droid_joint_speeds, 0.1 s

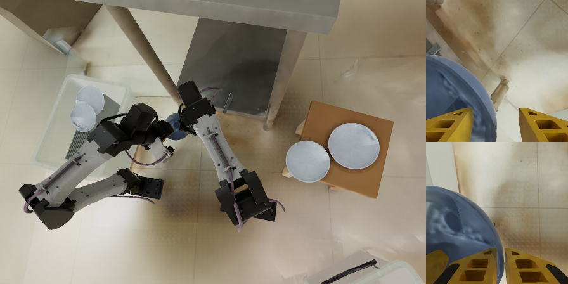R joints 36 90 76 -61 -20 41, 233 12 362, -1 42 -91, -4 -91 -42, 4. L joints -33 62 54 -60 4 104, 197 94 361, 29 -26 -92, -63 68 -39, 36. Camera 31 -214 1126, 21 17 -96, 17 -98 -14

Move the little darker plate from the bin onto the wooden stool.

[-0.06, -0.06, 0.01, -0.03, 0.01, 0.07, 1.00, 0.12, -0.12, 0.20, -0.19, 0.02, 0.03, 0.61]
